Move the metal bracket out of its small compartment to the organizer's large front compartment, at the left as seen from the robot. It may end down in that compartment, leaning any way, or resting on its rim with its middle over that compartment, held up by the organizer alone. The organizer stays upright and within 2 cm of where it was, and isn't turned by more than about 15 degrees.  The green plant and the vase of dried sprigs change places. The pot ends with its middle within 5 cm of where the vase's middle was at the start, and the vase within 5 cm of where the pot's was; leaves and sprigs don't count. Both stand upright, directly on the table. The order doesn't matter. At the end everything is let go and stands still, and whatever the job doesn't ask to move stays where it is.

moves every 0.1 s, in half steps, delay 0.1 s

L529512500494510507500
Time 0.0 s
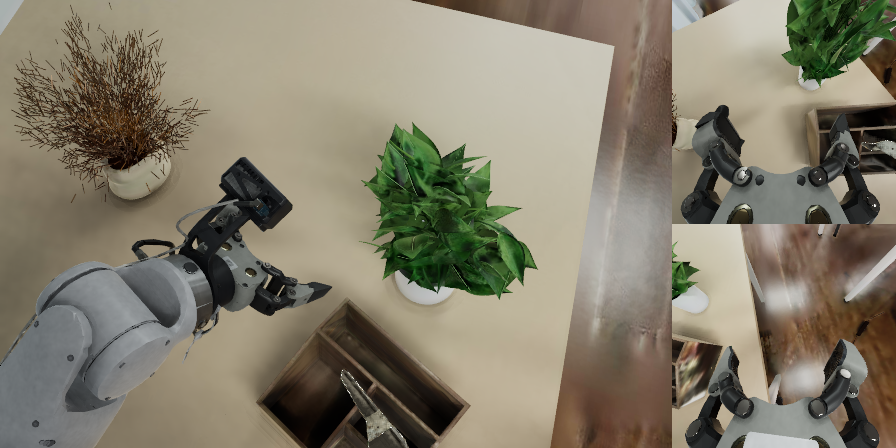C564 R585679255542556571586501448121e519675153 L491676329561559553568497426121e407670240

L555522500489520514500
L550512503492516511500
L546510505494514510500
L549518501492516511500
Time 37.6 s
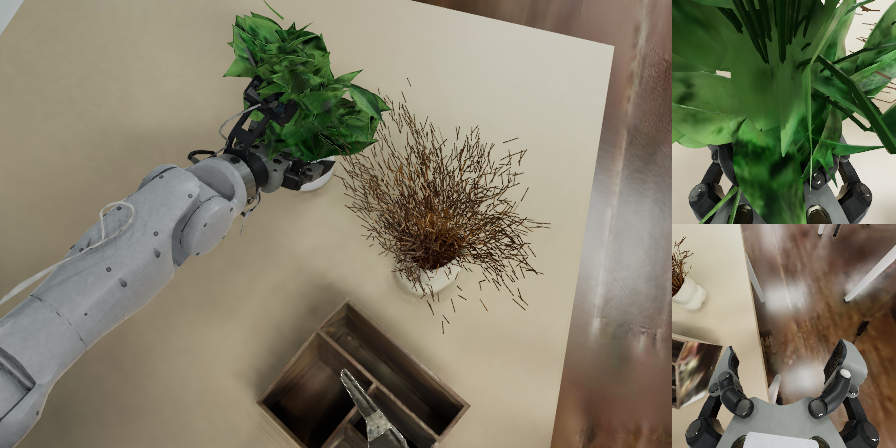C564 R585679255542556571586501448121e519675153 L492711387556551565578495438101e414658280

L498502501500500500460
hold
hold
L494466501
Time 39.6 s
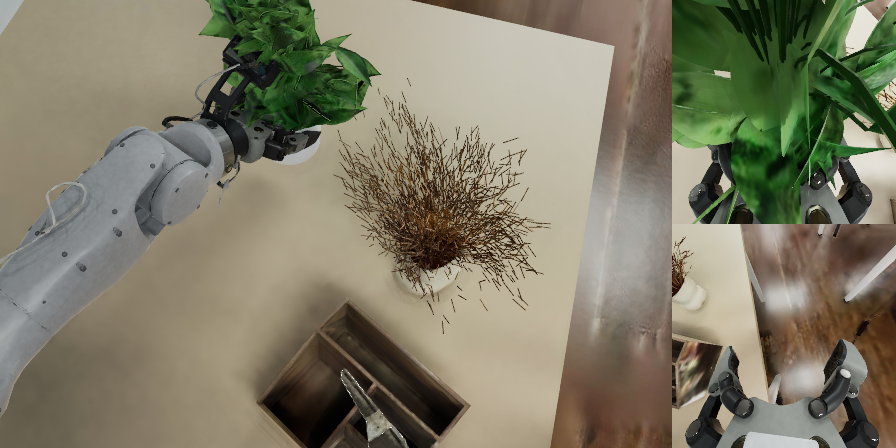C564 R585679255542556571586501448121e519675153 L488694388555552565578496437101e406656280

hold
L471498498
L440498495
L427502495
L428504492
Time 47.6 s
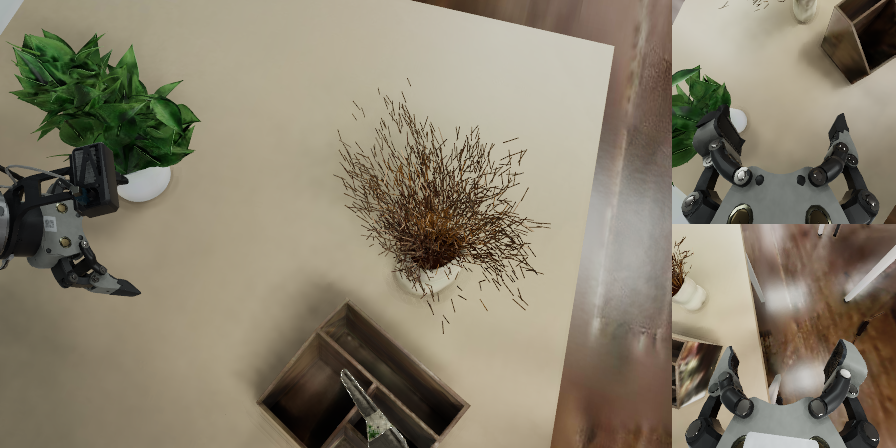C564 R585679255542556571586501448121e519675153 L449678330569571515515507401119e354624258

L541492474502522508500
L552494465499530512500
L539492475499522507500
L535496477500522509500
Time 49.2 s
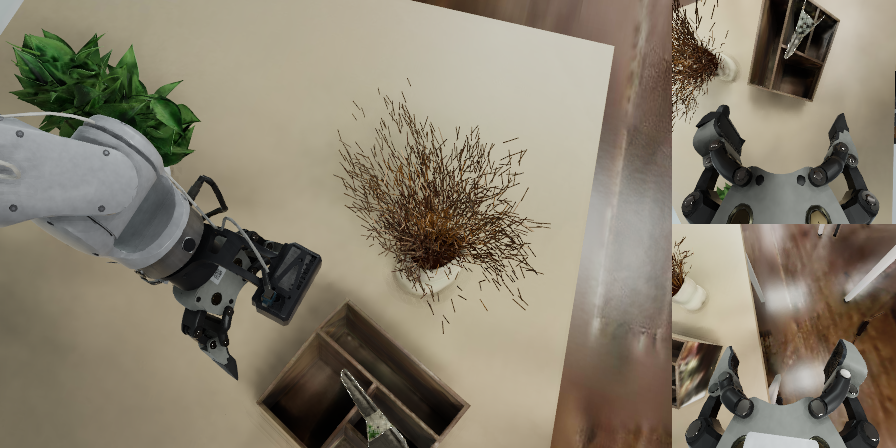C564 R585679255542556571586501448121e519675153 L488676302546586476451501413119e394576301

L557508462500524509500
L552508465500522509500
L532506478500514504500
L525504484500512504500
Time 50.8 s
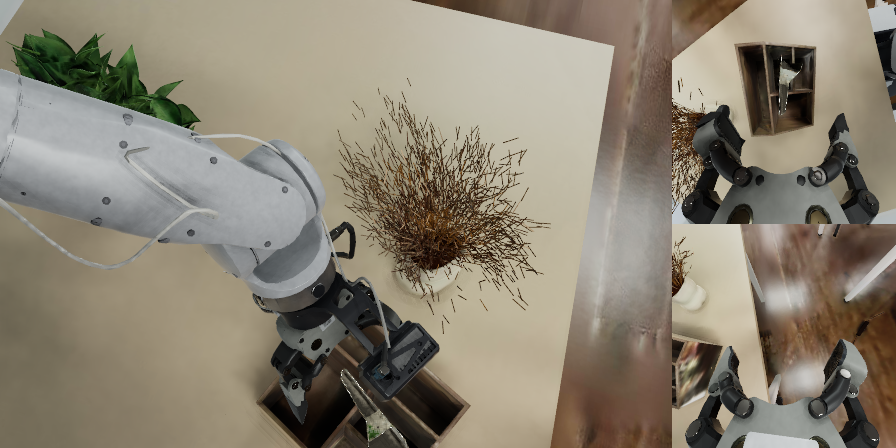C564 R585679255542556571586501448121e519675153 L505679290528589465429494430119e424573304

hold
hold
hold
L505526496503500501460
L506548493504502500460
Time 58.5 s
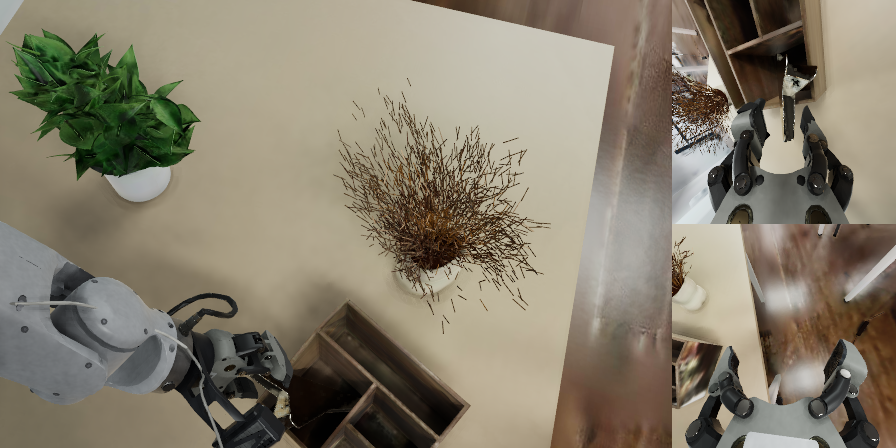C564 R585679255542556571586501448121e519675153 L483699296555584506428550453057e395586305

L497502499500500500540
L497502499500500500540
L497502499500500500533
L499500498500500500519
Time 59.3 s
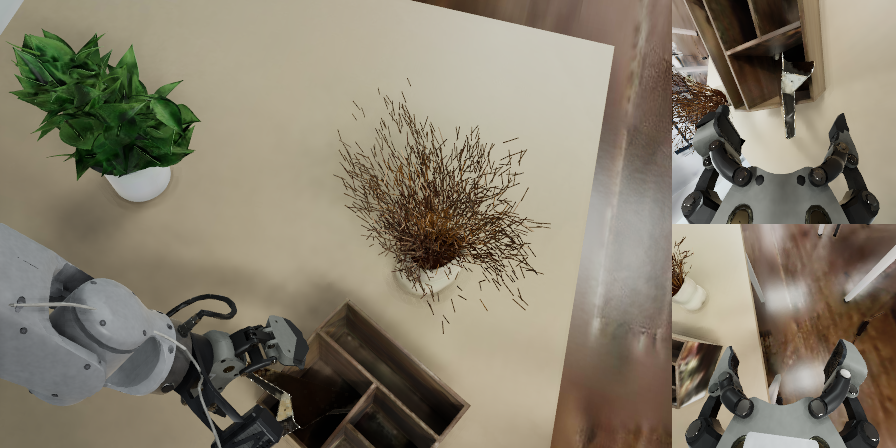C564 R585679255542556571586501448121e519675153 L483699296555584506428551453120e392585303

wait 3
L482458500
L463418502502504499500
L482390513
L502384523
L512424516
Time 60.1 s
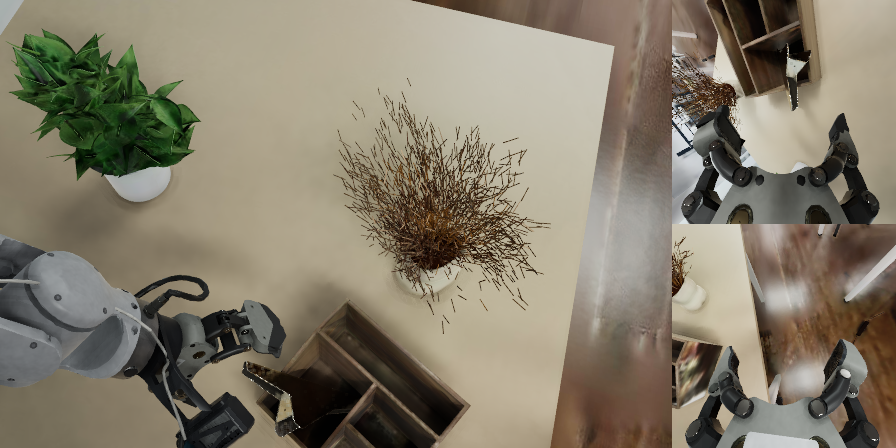C564 R585679255542556571586501448121e519675153 L477682297553585504426549454120e379582295

L512470507
hold
hold
hold
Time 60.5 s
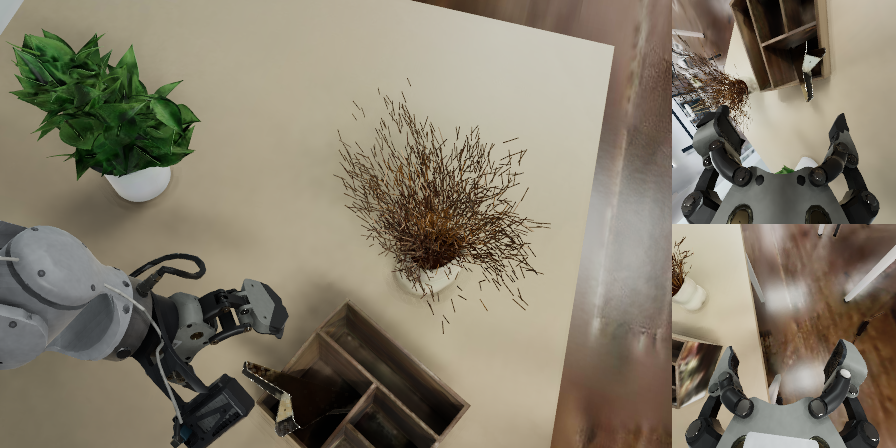C564 R585679255542556571586501448121e519675153 L478678298555583505427551454120e375582292

hold
hold
hold
hold
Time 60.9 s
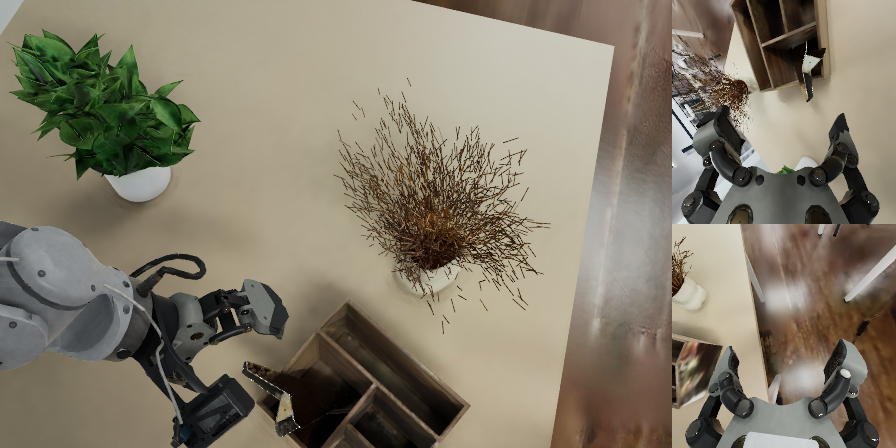C564 R585679255542556571586501448121e519675153 L478678298555583505427551454120e375581292

hold
hold
hold
hold
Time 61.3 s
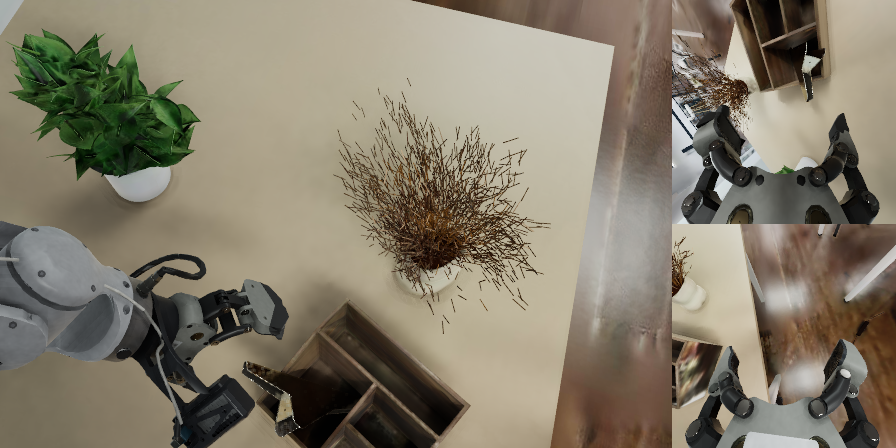C564 R585679255542556571586501448121e519675153 L478678298555583505427551454120e375581292

hold
hold
hold
hold
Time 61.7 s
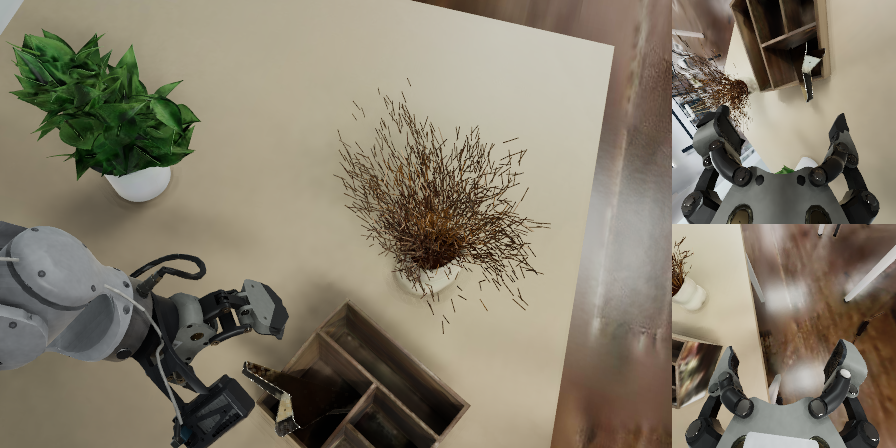C564 R585679255542556571586501448121e519675153 L478678298555583505427551454120e375581292

done
